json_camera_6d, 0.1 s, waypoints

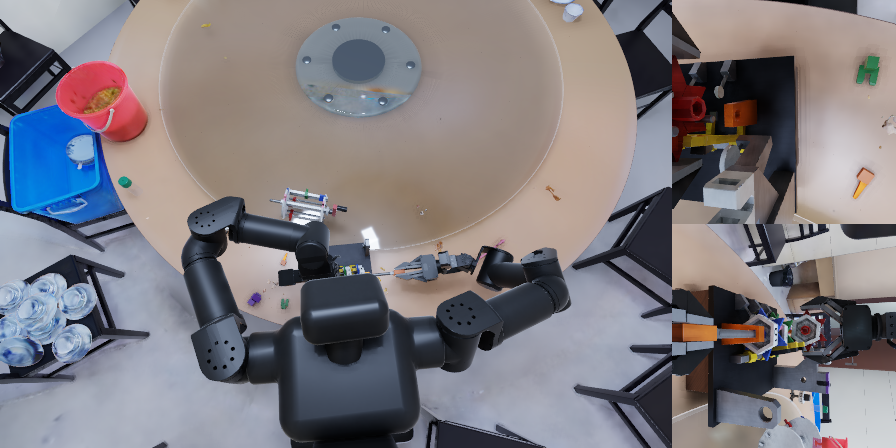R 213 162 1153, -96 18 23, -10 -94 33, 14. L -17 181 1115, 15 27 95, -10 -95 29, 83. Camera 1258, -2 -33 -94
{"right": {"position": [0.213, 0.162, 1.153], "rotation": [-0.279, -0.289, -0.916, -0.098, -0.940, 0.326], "gripper": 0.014}, "left": {"position": [-0.017, 0.181, 1.115], "rotation": [-0.984, 0.139, 0.114, -0.101, -0.952, 0.290], "gripper": 0.083}}

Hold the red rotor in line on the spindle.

{"right": {"position": [0.213, 0.162, 1.153], "rotation": [-0.266, -0.295, -0.918, -0.095, -0.939, 0.330], "gripper": 0.000}, "left": {"position": [-0.015, 0.186, 1.135], "rotation": [-0.982, 0.148, 0.116, -0.107, -0.947, 0.304], "gripper": 0.043}}
